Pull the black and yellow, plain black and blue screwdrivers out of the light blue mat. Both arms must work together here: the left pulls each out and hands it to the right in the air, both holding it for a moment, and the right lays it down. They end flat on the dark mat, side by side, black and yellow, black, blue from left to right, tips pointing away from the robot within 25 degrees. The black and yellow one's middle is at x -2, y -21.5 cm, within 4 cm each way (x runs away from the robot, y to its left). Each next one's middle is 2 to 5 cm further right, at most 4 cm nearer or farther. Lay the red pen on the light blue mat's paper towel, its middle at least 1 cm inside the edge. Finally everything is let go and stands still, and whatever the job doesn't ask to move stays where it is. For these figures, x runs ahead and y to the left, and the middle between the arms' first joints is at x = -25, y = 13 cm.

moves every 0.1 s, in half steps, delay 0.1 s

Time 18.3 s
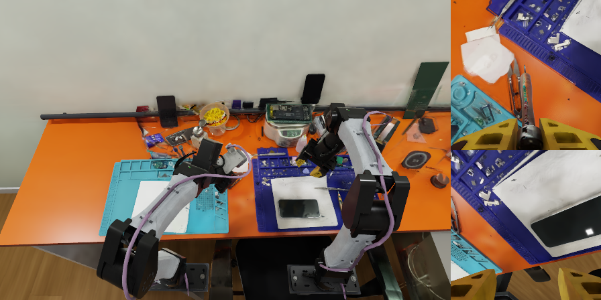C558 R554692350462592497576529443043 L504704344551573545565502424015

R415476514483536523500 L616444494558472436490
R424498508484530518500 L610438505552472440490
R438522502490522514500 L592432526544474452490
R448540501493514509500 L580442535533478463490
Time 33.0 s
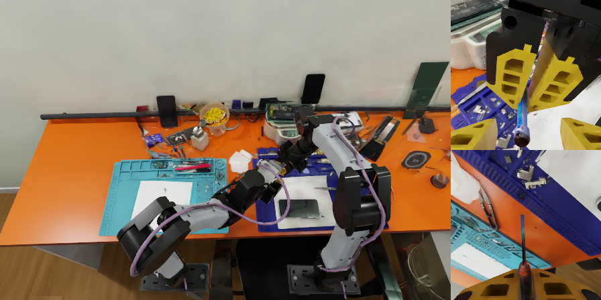C558 R536700352452588496562531428006 L534703346562539568574500433044

L499498504
R507504507 L484490490
R512508514 L472482476
R556518496503486492494 L440482476494504515500
R598528478508470485494 L417480483488512528500
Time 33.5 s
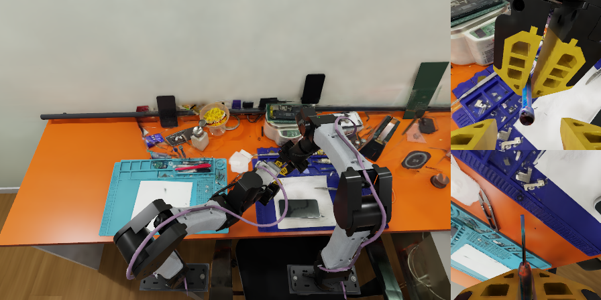C558 R538700352452588497561531428006 L531702343562541567574501432044

R632538462511456476494 L406498507480518545500
R646542448512448472494 L406522521472524558500
R646534446516440470494 L416536524465532565495
R644532446518438469494 L417548515461536566495
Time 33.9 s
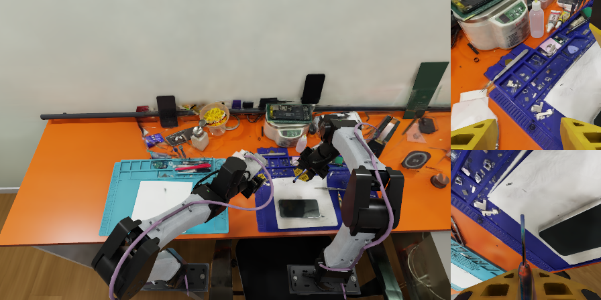C558 R559706346461592495574528439006 L516698350554558561570510429042

R646532446518436467494 L415558510457538569494
R648534447516434468494 L410558504457540569500
R649534455518434467494 L410550504457540567500
R652534461518432467494 L406542507459538566500
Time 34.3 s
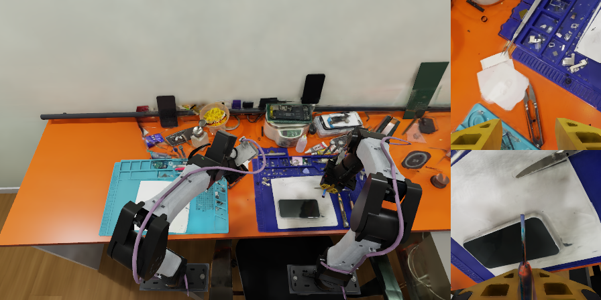C558 R581711335474596494589522459006 L502703357538582542555517418036

R650536463518434467494 L404538507459536566500
R651536465517434465494 L398536508459536566500
R629548472516440470494 L394534508459534568494
R610558481514446472494 L390532509457532569494
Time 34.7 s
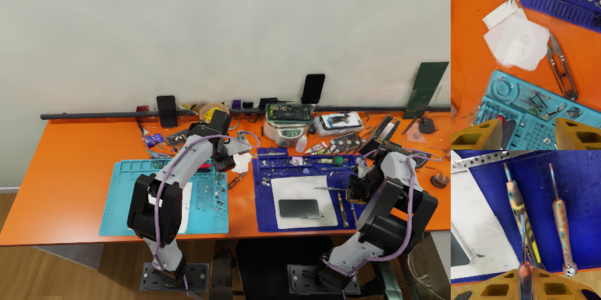C558 R603717326486599497597513482006 L490707364516596523537516408034

R574568498509458479494 L386532508457532570495
R550572509508468483494 L384530508457532570500
R530566516504478487494 L383542504459528566500
R520558513501486492494 L385554500462526560500
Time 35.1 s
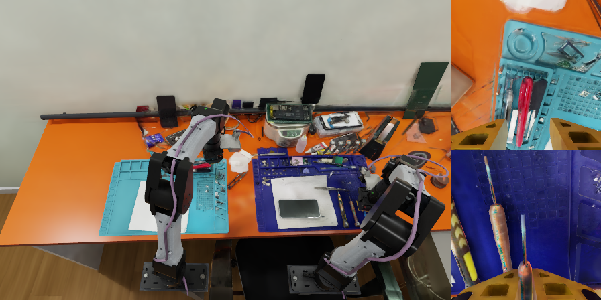C558 R610727323493600500600507497006 L477711371489599509520511402029

R518542514501490494494 L404564489470518545500
R516532512501492494494 L423566486478512531500
R511524507499494496494 L451544484484508518500
R509520505497494496494 L472528490489506512500
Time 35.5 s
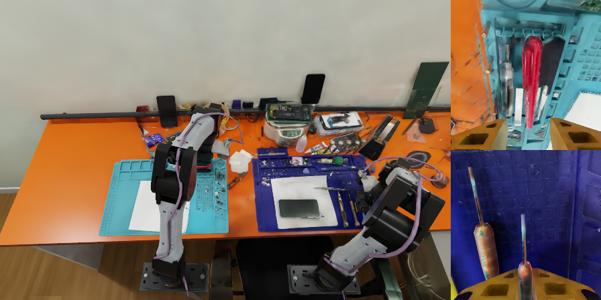C558 R611730325495600502600505499006 L467720371473596500512503401029

R506518503495494497494 L483514492493504507500
R506518501496496499494 L484510490493502505500
R506518499496496499494 L486510486491500505500
R506516499496496499494 L486510486491500505500
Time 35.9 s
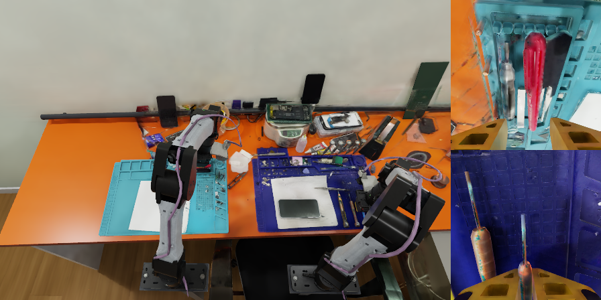C558 R612731325495600502600505499006 L466721372472596501510504401029

R504512501496496499494 L486508486491500505500
R502506500 L488508486491500505500
R502502502 L492506487492500503500
L497502490
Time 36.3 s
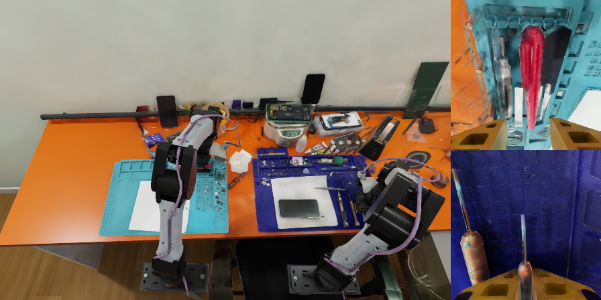C558 R612732325495600500600505500006 L465722371470595498510501400029

L499500494
hold
hold
hold
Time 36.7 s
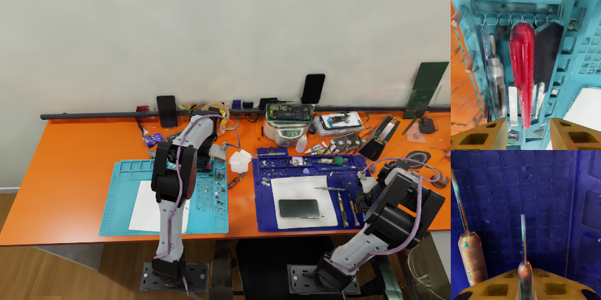C558 R613733325495600500600505500006 L464722370469595497510500400029

hold
R500498502500500500518 L490514501
R500498502500500500518 L478530503
R500498502500500500515 L476540505
L482542513
R500480502 L492536517508502499500
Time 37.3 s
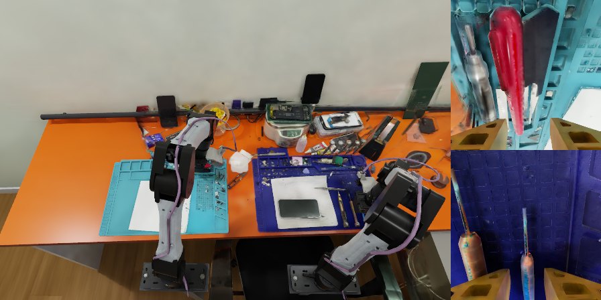C558 R613733325495600500600505500023 L460727368469595493511497401029

R500464502 L498530518508502499500
R498418500 L501520520508502499500
R495378495 L500514518508502499500
R493346493 L500510514506500499500
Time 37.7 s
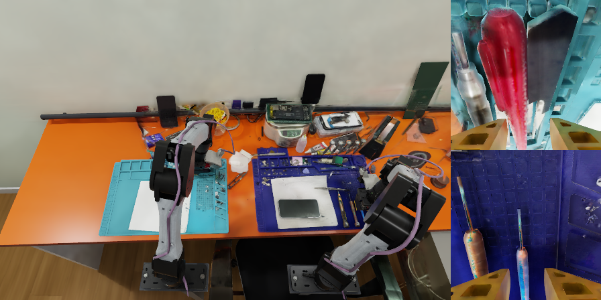C558 R614725327496600501600504500023 L460731369469595495510498401029

R488338486 L500504512506500499500
R478394475493500505500 L502502512
R473448467489500510500 L502502512
R471488466489500510500 L502502512
